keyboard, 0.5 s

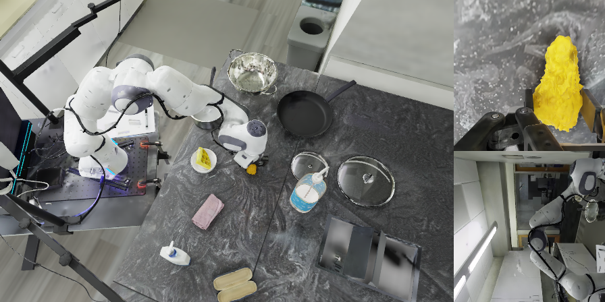R 82 1272 553, 0 100 0, 100 0 1, 47. Camera 1291, -2 89 45, 100 2 0

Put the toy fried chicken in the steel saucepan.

> a8 r33 w12 q7 x40
